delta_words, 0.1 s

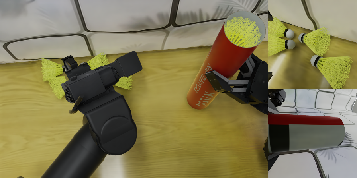R 166 577 251, -82 -43 38, 42 0 91, 66. L -149 762 265, -34 88 32, 39 44 -81, 89. Camera 844, 0 95 31, 100 0 0

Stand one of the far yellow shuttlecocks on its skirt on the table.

R left 1 down 4 near 1 tipaway 0 close 41 L left 4 down 2 away 5 ccw 3 tipleft 1 close 1
